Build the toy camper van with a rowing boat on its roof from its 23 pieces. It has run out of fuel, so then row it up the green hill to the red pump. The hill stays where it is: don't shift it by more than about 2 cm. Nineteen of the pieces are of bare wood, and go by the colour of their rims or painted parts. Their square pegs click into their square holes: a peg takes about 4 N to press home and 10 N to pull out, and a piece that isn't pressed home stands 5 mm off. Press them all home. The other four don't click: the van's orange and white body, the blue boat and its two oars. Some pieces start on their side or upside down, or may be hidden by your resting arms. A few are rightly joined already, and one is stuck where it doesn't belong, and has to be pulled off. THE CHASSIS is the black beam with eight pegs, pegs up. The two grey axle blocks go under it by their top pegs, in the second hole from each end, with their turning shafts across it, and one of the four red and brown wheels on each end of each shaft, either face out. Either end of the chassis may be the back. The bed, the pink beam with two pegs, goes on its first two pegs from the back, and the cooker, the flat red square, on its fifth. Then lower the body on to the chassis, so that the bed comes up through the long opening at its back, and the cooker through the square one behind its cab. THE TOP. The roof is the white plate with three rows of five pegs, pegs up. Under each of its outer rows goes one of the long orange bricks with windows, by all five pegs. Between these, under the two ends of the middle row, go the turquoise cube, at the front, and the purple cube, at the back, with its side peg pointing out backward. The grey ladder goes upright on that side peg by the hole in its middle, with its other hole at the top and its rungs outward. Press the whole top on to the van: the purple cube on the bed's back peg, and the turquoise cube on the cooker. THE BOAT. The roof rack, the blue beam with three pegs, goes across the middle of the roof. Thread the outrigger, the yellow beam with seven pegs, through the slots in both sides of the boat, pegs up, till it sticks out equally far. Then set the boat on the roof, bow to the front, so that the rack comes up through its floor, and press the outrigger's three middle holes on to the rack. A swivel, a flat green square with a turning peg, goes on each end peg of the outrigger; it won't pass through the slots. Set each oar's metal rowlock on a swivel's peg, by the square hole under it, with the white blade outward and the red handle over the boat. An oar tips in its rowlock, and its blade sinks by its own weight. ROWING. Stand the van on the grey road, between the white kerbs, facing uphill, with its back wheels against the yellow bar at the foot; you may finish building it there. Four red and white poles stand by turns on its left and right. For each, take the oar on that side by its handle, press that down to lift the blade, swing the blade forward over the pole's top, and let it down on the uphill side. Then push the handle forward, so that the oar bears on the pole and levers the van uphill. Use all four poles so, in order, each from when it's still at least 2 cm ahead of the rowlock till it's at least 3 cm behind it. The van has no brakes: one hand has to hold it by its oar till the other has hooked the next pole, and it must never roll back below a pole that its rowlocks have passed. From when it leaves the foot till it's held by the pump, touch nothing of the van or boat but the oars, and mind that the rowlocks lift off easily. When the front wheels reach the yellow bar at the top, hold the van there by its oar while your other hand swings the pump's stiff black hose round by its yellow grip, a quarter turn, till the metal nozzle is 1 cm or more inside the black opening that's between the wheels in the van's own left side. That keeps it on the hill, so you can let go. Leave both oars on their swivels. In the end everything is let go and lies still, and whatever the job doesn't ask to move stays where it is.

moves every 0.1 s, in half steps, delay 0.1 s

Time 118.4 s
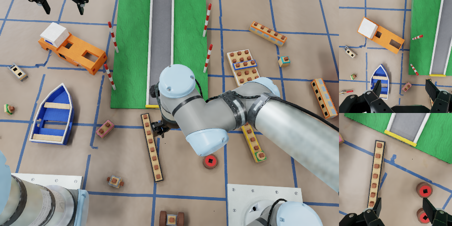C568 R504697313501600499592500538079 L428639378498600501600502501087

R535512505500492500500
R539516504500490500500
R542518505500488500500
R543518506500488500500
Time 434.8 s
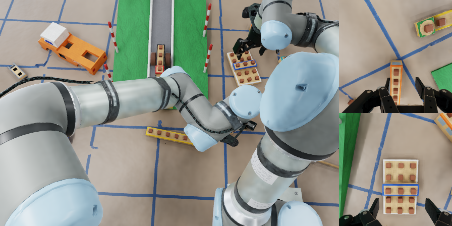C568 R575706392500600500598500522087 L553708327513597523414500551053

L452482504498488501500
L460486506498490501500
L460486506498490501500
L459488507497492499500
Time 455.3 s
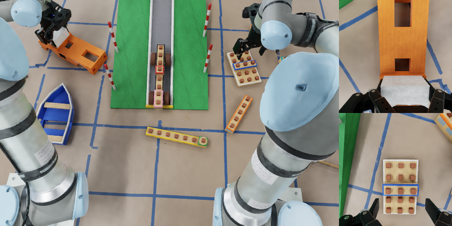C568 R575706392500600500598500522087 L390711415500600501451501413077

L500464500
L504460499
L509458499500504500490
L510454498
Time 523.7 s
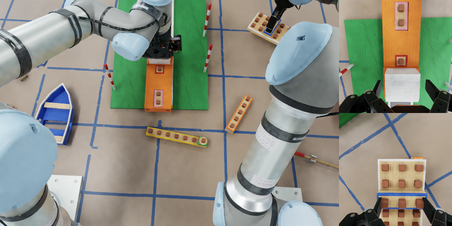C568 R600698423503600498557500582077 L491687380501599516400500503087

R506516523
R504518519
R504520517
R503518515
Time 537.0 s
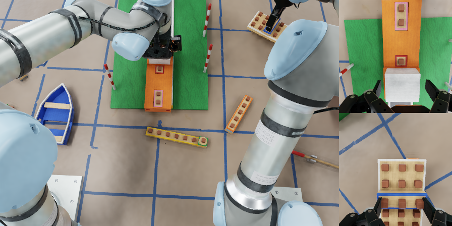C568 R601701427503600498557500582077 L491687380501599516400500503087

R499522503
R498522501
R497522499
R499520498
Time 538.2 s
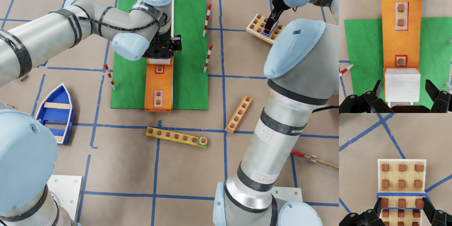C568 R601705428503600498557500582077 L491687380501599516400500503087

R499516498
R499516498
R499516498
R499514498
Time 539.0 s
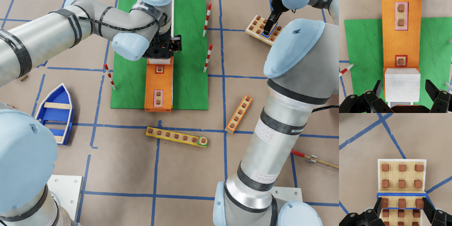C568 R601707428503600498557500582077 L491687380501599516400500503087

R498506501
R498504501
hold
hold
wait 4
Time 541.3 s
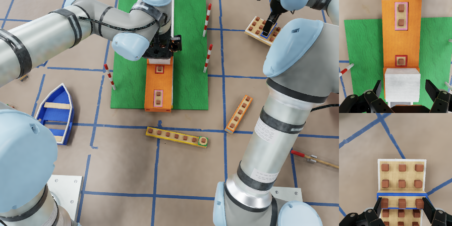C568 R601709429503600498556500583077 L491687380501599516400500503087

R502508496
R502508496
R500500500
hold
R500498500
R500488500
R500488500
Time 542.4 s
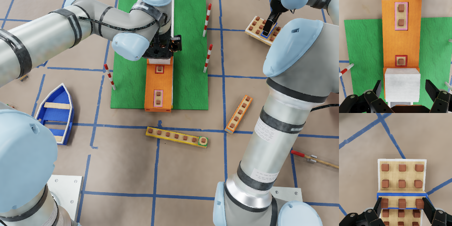C568 R601709428503600497557500583077 L491687380501599516400500503087

R500494500
R500488500
R500482500
R499476498
R498472497
R499464498
R499456498
R500460500
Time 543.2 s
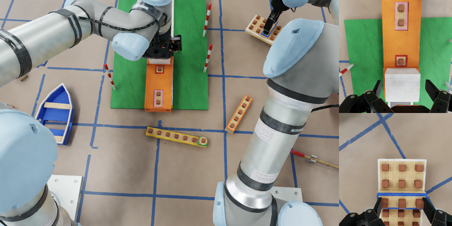C568 R601706428503600497557501583077 L491687380501599516400500503087

R500458500
R500458500
R500466500
R500474500
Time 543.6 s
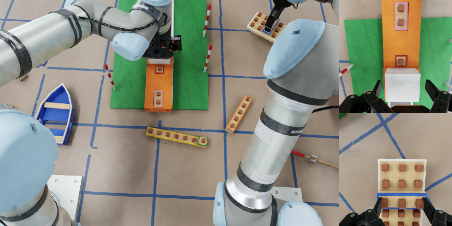C568 R601702428503600497557501583077 L491687380501599516400500503087

R500482500
R500486500
R500490500
R500494500
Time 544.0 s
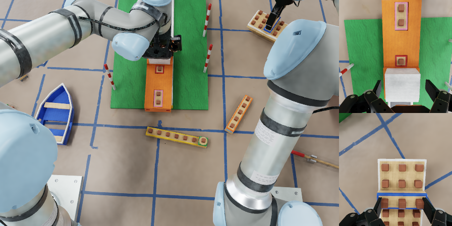C568 R601700428503600497557500583077 L491687380501599516400500503087

hold
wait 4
R498494494
R495484486
R496482483
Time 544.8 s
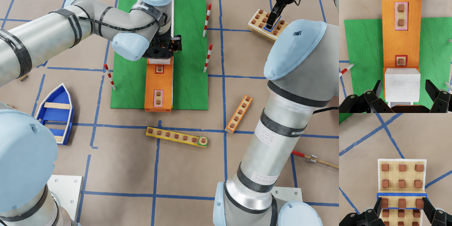C568 R601699428503600498557500583077 L491687380501599516400500503087

R492480474
R490480468
R489480464
R488482462
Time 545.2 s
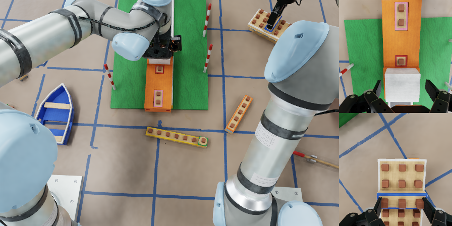C568 R600696425503600498557500583077 L491687380501599516400500503087

R489484464
R490486468
R491490470
R492492471
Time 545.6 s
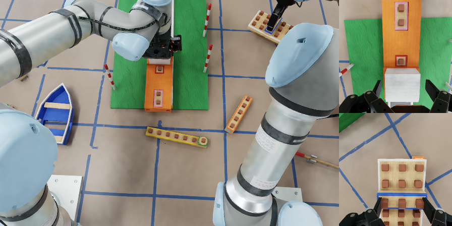C568 R599694421503600498557500583077 L491687380501599516400500503087

R492494474
R492496474
R493498476
R494498477
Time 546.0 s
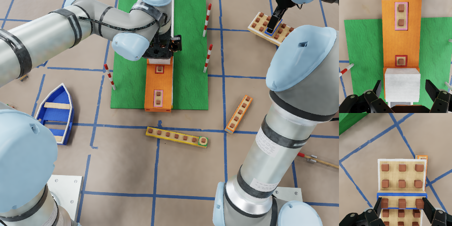C568 R598693418503600498557500583077 L491687380501599516400500503087

R494498480
R495498482
R496498483
R495498486
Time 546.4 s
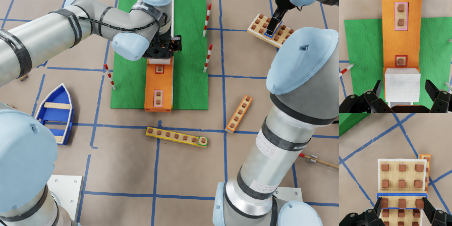C568 R597693416503600498557500583077 L491687380501599516400500503087

R495500486
R496500488
R498502490
R498502490
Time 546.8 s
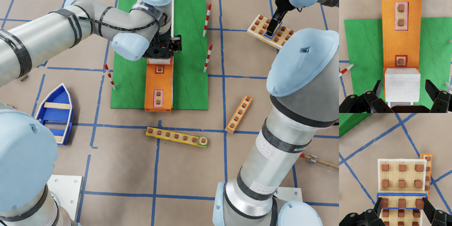C568 R597692414503600498557500582077 L491687380501599516400500503087

R497504492
R497504492
R497506492
R497506492
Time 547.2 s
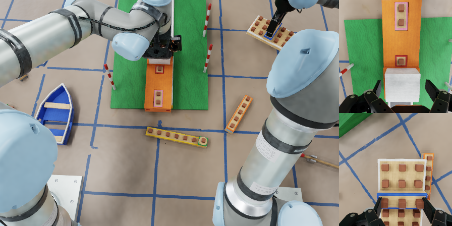C568 R597693413503600498557500582077 L491687380501599516400500503087

R497506492
R497506492
R497506492
R497506492
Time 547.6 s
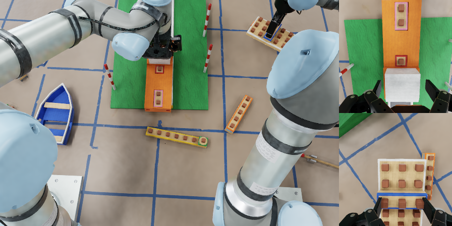C568 R596693413503600498557500582077 L491687380501599516400500503087

R497506492
R498504494
R499502496
R499502496
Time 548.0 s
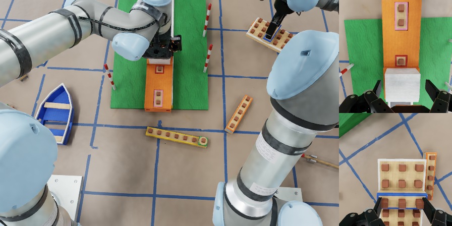C568 R596694412503600498557500582077 L491687380501599516400500503087

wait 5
R504502512
R507504524
R509504530
R512508538
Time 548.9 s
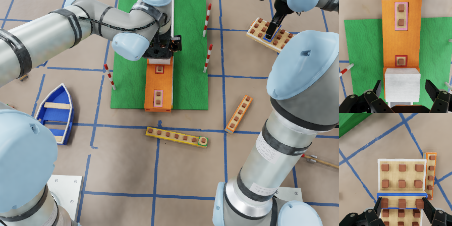C568 R596694412503600498556500583077 L491687380501599516400500503087

R514510541
R514512544
R515512546
R511510536
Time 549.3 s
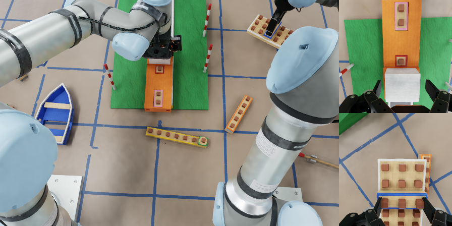C568 R598694417503600498556500583077 L491687380501599516400500503087

R511512536
R512516538
R513518540
R513520540
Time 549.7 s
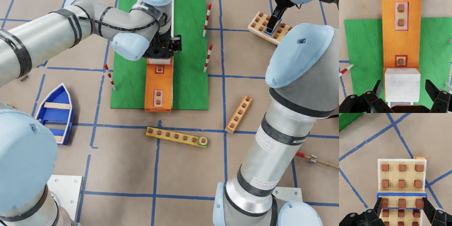C568 R599695421503600498556500583077 L491687380501599516400500503087

R511516534
R509520528
R509524523
R508526519
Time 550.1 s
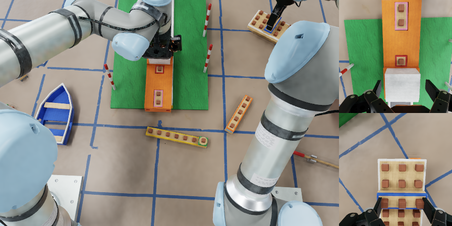C568 R600697425503600498556500583077 L491687380501599516400500503087

R506528515
R506526515
R504526512
R503524508
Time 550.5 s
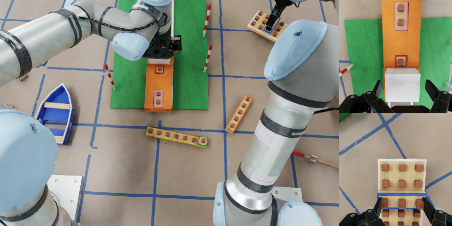C568 R601700427503600498556500583077 L491687380501599516400500503087

R502522506
R502522503
R501522502
R500522500
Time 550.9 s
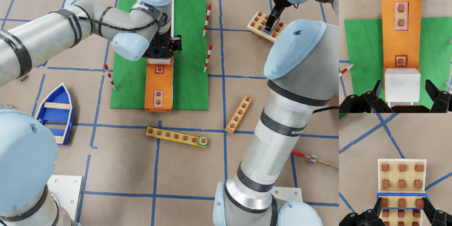C568 R601702428503600498556500583077 L491687380501599516400500503087

R500520500
R500518500
R500516500
R500516500
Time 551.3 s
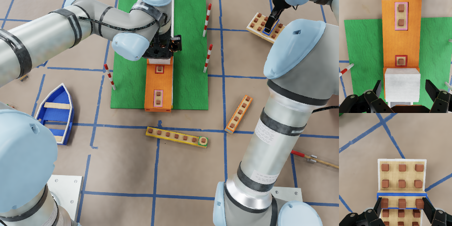C568 R601704428503600498556500583077 L491687380501599516400500503087

R500514500
R500514500
R500514500
R500514500
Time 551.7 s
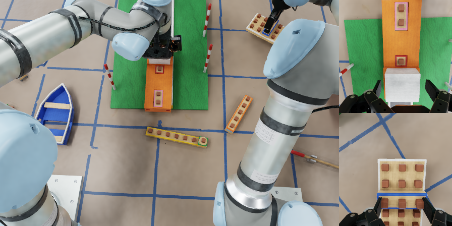C568 R601705428503600498556500583077 L491687380501599516400500503087

R500514500
R502516499
R501516497
R501516497
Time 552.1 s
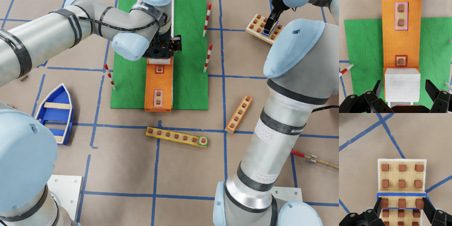C568 R601706428503600498556500583077 L491687380501599516400500503087

R500514500
R500512500
R500510500
R500508500
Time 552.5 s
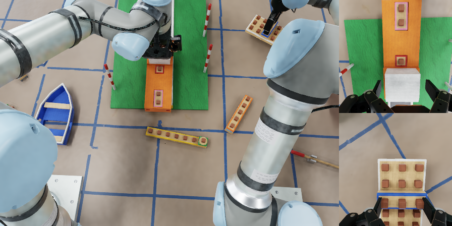C568 R601707428503600498556500583077 L491687380501599516400500503087

R500508500
R500508500
R500506500
R500504500
hold
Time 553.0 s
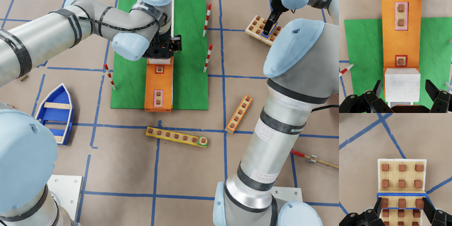C568 R601708428503600498556500583077 L491687380501599516400500503087

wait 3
R501500502
R504500502
R504502502
R504502502
R502504503
R501504502
R501506502
R501506502
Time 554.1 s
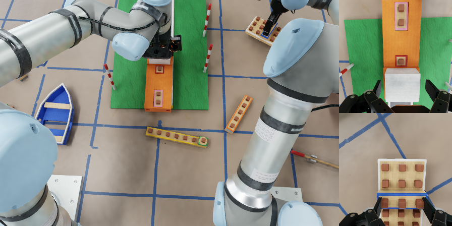C568 R601709428503600498557500582077 L491687380501599516400500503087

R501506502
R500508500
R500508500
R500508500
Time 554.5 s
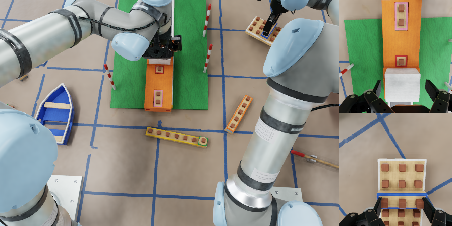C568 R601709428503600498557500582077 L491687380501599516400500503087

R500506500
R500504500
hold
hold
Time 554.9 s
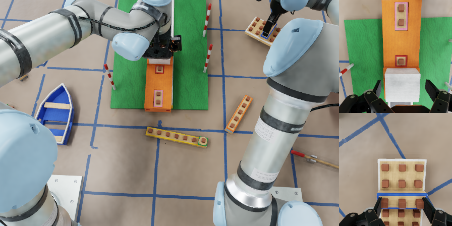C568 R601710428503600498557500583077 L491687380501599516400500503087

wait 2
R501502497
R499504498
R500506500
R500506500
R500506500
R500508500
R501508497
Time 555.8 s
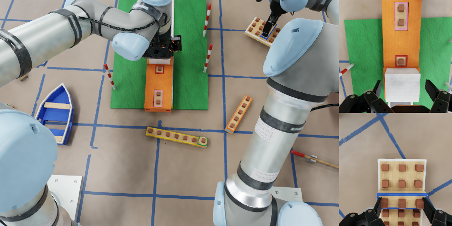C568 R601711429503600498556500583077 L491687380501599516400500503087

R501510497
R499512496
R499512496
R499512496
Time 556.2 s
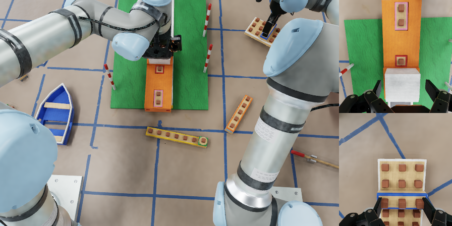C568 R601711429503600498556499583077 L491687380501599516400500503087

R499512496
R499514496
R498512494
R498512494
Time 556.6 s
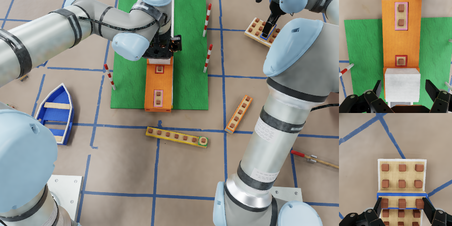C568 R601712429503600499556499583077 L491687380501599516400500503087

R499510496
R499508496
R499508496
R499508496
R499508496
R499508496
R499508496
R499508496
R499508496
R499508496
R499508496
R499508496
R499496496 L490492500500498500500
R498484494 L482486498
R498474494 L473478499497496499500
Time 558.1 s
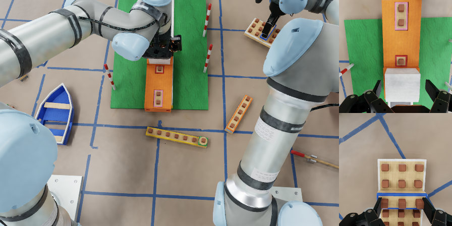C568 R601712429503600499556499583077 L491687380501599516400500503087

R498468487498504501490 L463480499496496501500
R498462487500506500490 L458484500494494499500
R499460484501508502490 L454488500493494500500
R498462480500510500490 L452490501493492500500
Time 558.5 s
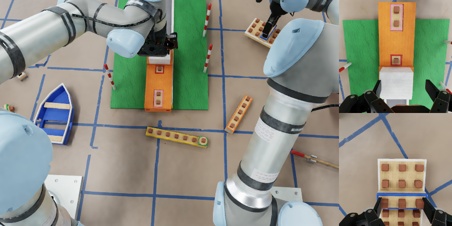C568 R601710427503600497557501582077 L487685380500599514400500501087

R496468476500510500490 L451492503493492500500
R496468476500510500490 L451494503493492500500
R496472481502508499490 L460494501494494499500
R497474478502510499490 L460496501494494499465
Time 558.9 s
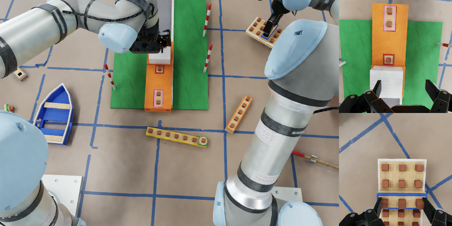C568 R601707424502600497560501580077 L481684381500599511400500498087

R496476473502512499490 L458498502494494499465
R496478469502514499490 L455500502494494499465
R496478466500516500490 L452500501493492500490
R497478463500516500490 L451500503493492500472
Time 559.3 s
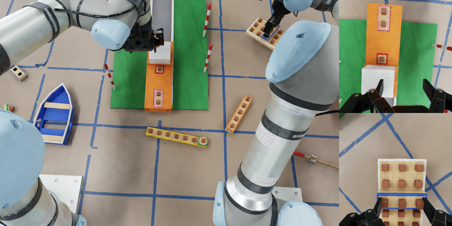C568 R600704421503600497564501577077 L476684381500600509400500495071

R495476462500516500490 L450500501493492500488
R495476462500516500490 L448500502493492500500
R494478463500516500490 L451500503493492500500
R494478463502516499490 L451502503493492500500
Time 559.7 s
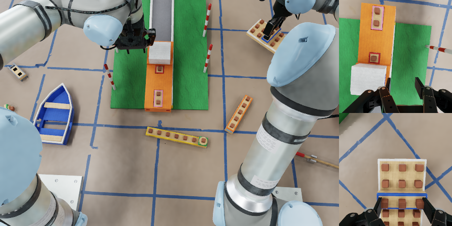C568 R599702417502600497569501572077 L470684381500600506400500492052

R494480463502516499490 L451502503492492498500
R493480461502516499490 L451504503493492497500
R494482460502516499490 L451504503493492497500
R494482460502516499490 L451504503493492497500
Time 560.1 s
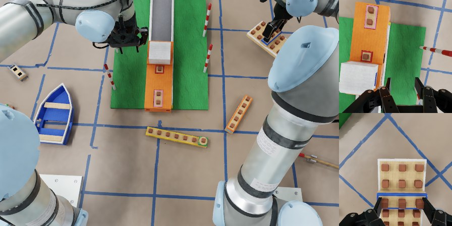C568 R598701412502600497573501568077 L464684382500600503401500489051

R494482460501516502490 L451504503493492500500
R494482460501518502490 L451502503493492500500
R494482463501516502490 L451502503493494500500
R494484463502516499490 L451502503492492498500
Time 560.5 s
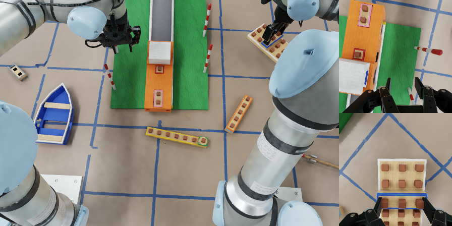C568 R598699407502600497578501563077 L459685382500600500401500485051

R494484463502516499490 L451504503493492497500
R494484463502516499490 L451504503493492497500
R495484462502518499490 L451504503493492497500
R495484462500518500490 L451506503492492498500
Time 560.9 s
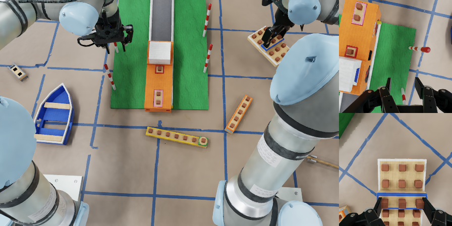C568 R597698402502600497582501557077 L452685383501600497402500482051

R495484462500518500490 L451506503492492498500
R495486462500518500490 L451506503492492498500
R494486463500516500490 L451504503492492498500
R494486463500516500490 L452506504493492497500
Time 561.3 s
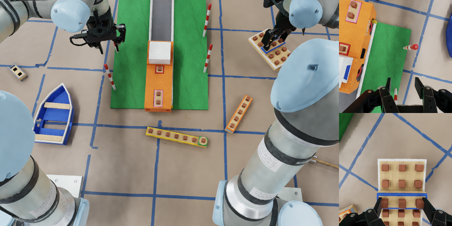C568 R596697398501600496586501551077 L447686383502600494402500479051

R494486463502516499490 L452506504493492497500
R494486463502516499490 L452508504493492497500
R494488463502516499490 L451508503492492498500
R494488463502516499490 L451508503492492498500
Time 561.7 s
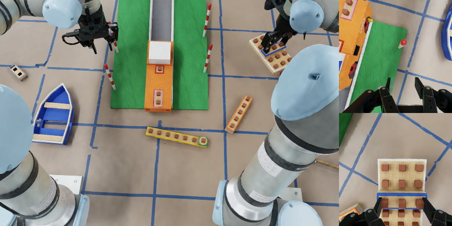C568 R595696394501600496589501546077 L441686384503600491403501476051

R494488463500518500490 L451508503492492498500
R494488463500518500490 L452508504492492498500
R494488463500516500490 L452508504493492497500
R494488463500516500490 L452508504493492497500
